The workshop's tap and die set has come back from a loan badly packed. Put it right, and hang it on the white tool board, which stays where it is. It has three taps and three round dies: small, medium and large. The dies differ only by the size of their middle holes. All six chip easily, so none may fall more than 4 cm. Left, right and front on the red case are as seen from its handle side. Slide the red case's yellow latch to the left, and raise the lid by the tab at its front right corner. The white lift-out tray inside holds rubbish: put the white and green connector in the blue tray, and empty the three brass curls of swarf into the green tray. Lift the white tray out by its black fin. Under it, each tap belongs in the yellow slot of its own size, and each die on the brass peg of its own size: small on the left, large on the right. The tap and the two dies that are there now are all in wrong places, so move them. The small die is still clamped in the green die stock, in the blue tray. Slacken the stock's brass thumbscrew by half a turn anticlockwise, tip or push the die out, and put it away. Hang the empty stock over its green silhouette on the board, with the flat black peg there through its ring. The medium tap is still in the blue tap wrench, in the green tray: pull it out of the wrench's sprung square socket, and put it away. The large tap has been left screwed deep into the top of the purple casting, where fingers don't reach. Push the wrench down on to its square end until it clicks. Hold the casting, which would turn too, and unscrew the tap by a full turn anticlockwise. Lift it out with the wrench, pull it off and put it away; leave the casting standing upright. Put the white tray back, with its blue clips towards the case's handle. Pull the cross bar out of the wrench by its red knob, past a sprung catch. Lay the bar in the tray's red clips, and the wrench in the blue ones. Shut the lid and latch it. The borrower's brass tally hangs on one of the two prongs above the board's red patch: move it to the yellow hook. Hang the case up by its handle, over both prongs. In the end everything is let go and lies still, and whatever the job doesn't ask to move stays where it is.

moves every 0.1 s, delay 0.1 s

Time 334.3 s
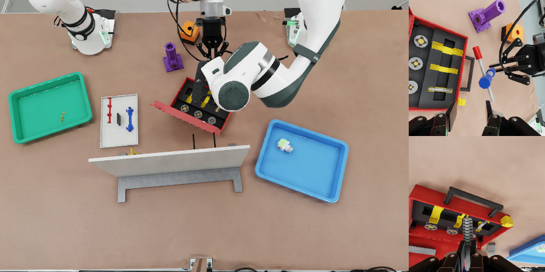C571 R504732405503573432600500505013e405612453 L509705372498579561519441578044e592618411

R499494496496499500490 L487481507510490494500
R499494496496499500490 L488481508510490494500
R498495497497499500490 L488482507509492495500
R499496498 L488482507509492494500
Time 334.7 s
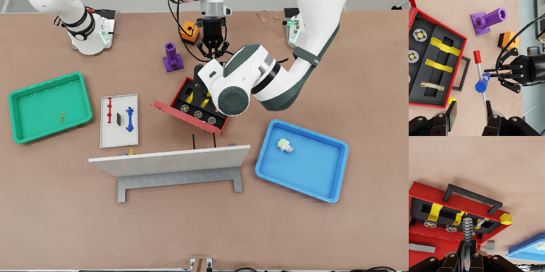C571 R504731404504572430600500506013e406612453 L509703372497576565505435576044e592620410

R498498499 L488481508509492494500
R498498500 L488483507509493495500
R497499500 L488486506507496498500
R497499500 L489488505506498500500
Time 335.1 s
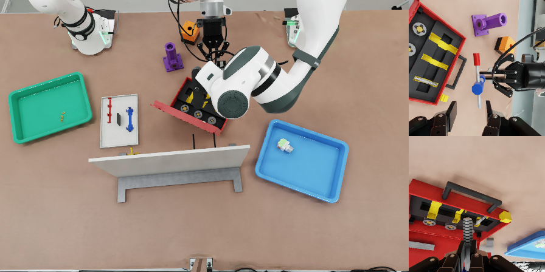C571 R504730404504571430600500506013e406612454 L508701373497574568495432573044e591621409

R497499500 L490489506505500501500
R497499501 L490489506505500502500
R498499501 L490489506505500502500
R498499501 L491491504503500501500
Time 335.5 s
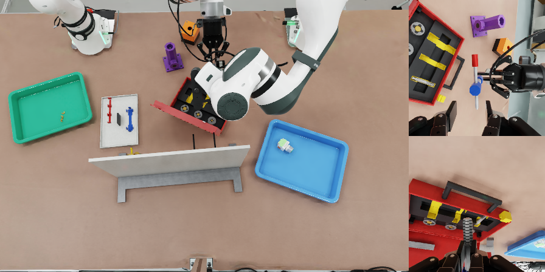C571 R504730404504571429600500506013e406612454 L507699374496572570495430571044e590622408

R498499501 L494494501
R498499501 L497497500
R498499501
hold
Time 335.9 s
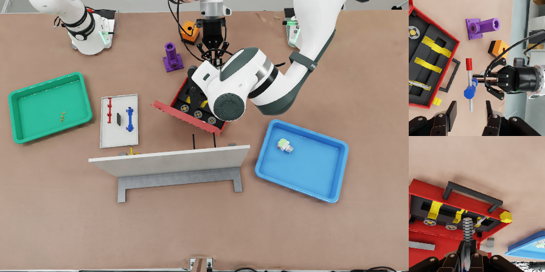C571 R503731404504571429600501506013e405612454 L505698375496571571495429571044e589623408

hold
hold
hold
hold
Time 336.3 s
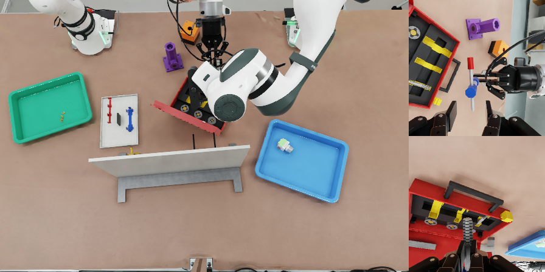C571 R503730404504571429600500506013e405611454 L506698374496571571495429570044e589624407

hold
L498508506503502499500
L495516511505503498500
L493521514505503498500
L492523515504503499500
L493520515503502499500
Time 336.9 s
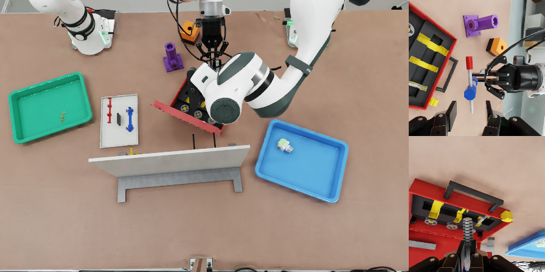C571 R503730404504571429600500506013e405611454 L505702378499567574495426567044e587625407

L495517515
L497514514
L498513514
L499512513
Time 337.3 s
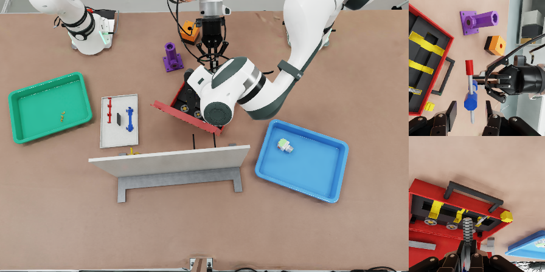C571 R503730404504571430600500506013e405611454 L504706381501565576495424565044e586627406

L499509510
L500508510497500502500
L501507510497500502500
L501507511497500502500
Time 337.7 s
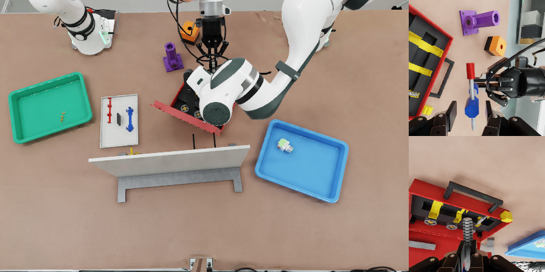C571 R503730404504571430600500506013e405611454 L503709383501565576495424565044e586627406

L503507512497500502500
L503505511497500502500
L504502509497500502500
L504500507497501502500
